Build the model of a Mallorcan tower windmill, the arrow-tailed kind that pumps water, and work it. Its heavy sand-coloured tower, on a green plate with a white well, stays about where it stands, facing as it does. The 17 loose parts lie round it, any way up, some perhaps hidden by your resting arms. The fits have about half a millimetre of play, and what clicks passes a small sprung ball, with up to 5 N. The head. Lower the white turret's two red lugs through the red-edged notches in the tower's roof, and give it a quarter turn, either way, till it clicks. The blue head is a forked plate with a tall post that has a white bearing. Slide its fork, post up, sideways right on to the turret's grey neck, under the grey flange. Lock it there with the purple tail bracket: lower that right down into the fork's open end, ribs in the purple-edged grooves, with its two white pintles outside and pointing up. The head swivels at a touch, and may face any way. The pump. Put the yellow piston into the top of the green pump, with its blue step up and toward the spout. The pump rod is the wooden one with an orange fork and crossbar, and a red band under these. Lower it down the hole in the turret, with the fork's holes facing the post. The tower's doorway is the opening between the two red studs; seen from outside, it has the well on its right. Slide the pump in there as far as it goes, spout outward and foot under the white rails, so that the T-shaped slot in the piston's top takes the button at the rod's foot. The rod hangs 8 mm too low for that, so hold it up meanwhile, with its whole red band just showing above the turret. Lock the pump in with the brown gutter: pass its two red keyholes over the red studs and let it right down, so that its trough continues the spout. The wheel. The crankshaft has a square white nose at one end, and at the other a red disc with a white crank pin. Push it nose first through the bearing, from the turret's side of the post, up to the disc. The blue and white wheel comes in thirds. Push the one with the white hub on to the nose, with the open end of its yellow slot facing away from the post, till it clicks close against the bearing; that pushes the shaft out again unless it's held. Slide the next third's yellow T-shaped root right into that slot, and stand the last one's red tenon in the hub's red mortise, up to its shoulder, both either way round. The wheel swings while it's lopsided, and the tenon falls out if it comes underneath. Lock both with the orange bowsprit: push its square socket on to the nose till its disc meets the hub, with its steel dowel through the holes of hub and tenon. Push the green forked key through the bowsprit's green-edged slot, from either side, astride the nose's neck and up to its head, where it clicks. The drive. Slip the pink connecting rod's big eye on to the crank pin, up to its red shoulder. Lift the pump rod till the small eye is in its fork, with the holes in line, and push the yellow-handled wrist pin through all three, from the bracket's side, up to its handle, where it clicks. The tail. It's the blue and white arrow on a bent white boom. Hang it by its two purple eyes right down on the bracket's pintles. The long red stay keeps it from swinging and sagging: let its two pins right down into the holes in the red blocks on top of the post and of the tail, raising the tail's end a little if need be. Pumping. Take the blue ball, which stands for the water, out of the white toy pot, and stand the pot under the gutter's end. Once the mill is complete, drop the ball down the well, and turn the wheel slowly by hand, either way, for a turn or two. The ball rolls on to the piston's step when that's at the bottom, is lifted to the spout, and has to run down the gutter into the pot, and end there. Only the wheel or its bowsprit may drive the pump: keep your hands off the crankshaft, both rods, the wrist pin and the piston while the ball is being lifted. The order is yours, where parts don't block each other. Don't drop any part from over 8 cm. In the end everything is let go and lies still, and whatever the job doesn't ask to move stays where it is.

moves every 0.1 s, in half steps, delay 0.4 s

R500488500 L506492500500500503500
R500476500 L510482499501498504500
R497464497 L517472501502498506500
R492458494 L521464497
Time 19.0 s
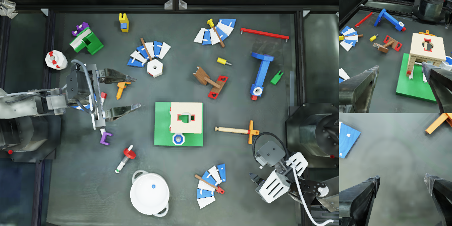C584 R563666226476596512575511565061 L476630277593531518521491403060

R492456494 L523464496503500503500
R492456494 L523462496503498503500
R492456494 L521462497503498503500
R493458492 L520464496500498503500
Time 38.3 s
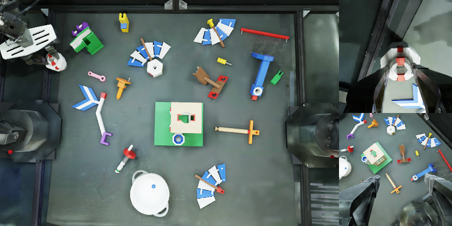C584 R560551273444577532561512578061 L400662308499600499591501542029

R469512498499506508500 L504468510
R469512498499506508500 L504466510
R470510499499506508500 L504466510
R472510498497506508500 L504468510
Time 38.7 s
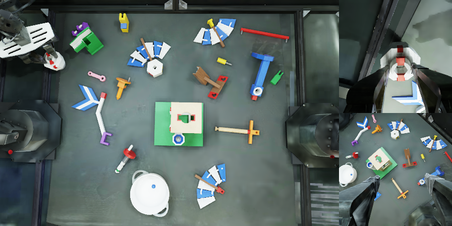C584 R554553272441574532563517575061 L400659308499600499591501542029

R470510499497506508500 L508470509500500494490
R469512498498506507500 L512472505499500490490
R467514499498506507500 L514472504498500489490
R467514499498506507500 L513472502498500489490
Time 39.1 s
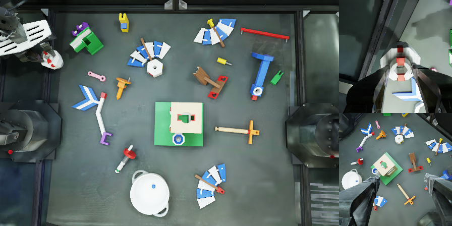C584 R549555271438571533565521573061 L400655309499600499591501542030

R467512499499506508500 L515472502498500489490
R466512500499506508500 L515472502498500489490
R466512498499506508500 L514472504498500489490
R467512499498506507500 L513472502498500489490
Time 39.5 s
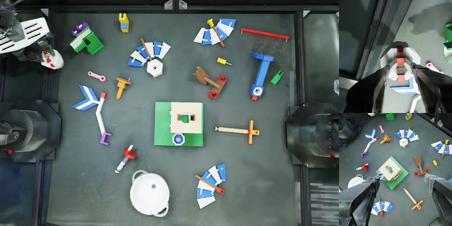C584 R543557271436569534566526570061 L402653307505600495591498542030

R467512499498506507500 L513472502498500489490
R467514499498506507500 L513472502498500489490
R469512498499506508500 L515472502498500489490
R468512496499506508500 L514472501498500489490
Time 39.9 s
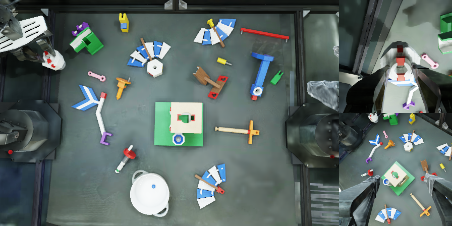C584 R538559271434566536567530568061 L404651306510599492591495542030

R469512498499506508500 L514472504498500489490
R467510499499506508500 L514472501498500489490
R467510499499506508500 L515472502498500489490
R469512501498506507500 L514474501498500489490
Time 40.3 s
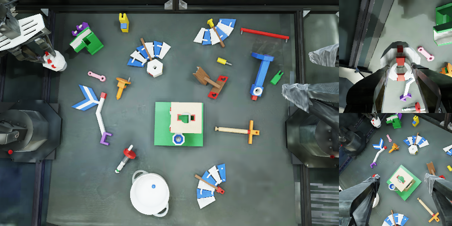C584 R533561270432564537568534565061 L406649305515598488590491542030

R469512501498506507495 L513474502498500489490
R470510499499506508495 L513474502498500489490
R469510498499506508500 L514472501497500487490
R469510498499504508500 L516474500497500487490
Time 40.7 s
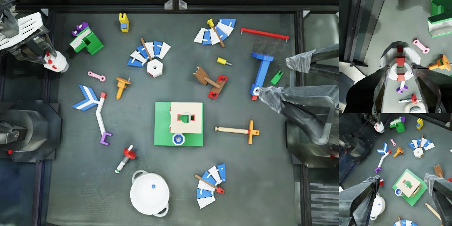C584 R526564269431561538568539562061 L408646304522596484590487542030

R469510501499506508500 L514472501497500487490
R470508499499506508500 L514474501498500489490
R469508498499506508500 L514474501497500487490
R472508498499504508500 L514474501497500487490
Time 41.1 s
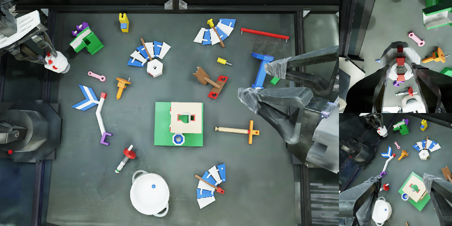C584 R521566269429558540568544559056 L410644303527594480589483543030

R470508499499506508500 L514474501495500488490
R470506499501506510500 L514474501496500490490
R469506498501506510500 L516474500497500487490
R469508498499504508500 L516474500497502487490
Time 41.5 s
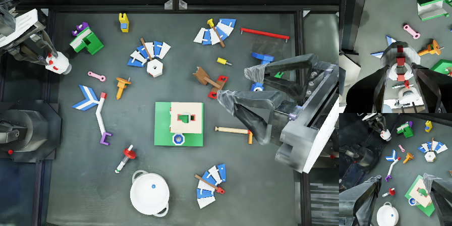C584 R515568268428555541568548555056 L412642301533591477588479543030

R470508499499506508500 L516474500497500487490
R470506499499506508500 L516474500497500487490
R472506501501506510500 L516474500497500487490
R473504500502504509500 L514474501497502487490
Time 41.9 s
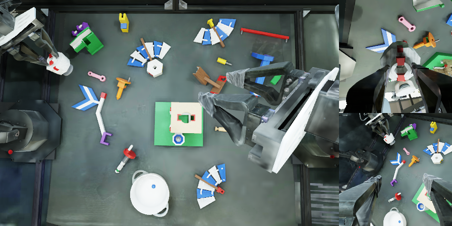C584 R510570268426552543567552552056 L414639300538588473586476544030

R473504500501504510500 L514474498497502487490
R472506498499506508500 L514474498497500487490
R470506499499506508500 L516472500497500487490
R470504497499506508500 L516472500497502487490
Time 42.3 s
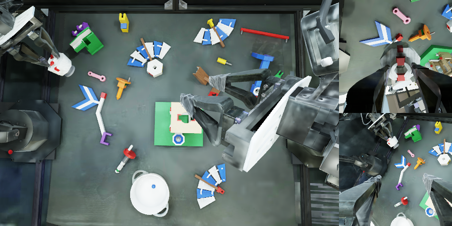C584 R505572268426550545567556549056 L416637299543585470585473545030

R470500497501504510500 L516474500497502487490
R470498499502504511500 L514474498495500488490
R470496499502506511500 L516472500497500487490
R473496500501506510500 L514472498497500487490
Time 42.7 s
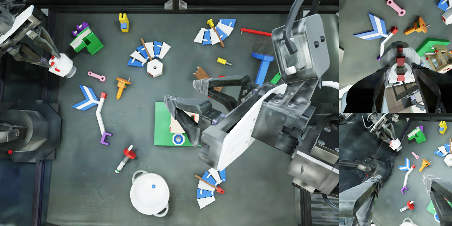C584 R499575267425547547566560546056 L419635298548581467583470546030

R475494498499504511500 L514474498497502487490
R472488498499504514500 L514474498497502487490
R472488498501506513500 L514472498497500487490
R472490498501506513500 L514472498495500486490
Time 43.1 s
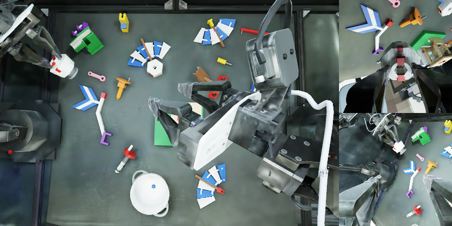C584 R493579267425544549565563542056 L421632296553577463581467547030

R472488498501506513500 L514472498495500486490
R470488499501504513500 L516472500498502486490
R470488499501504513500 L514472498498502486490
R473484500501506513500 L514472498497502487490
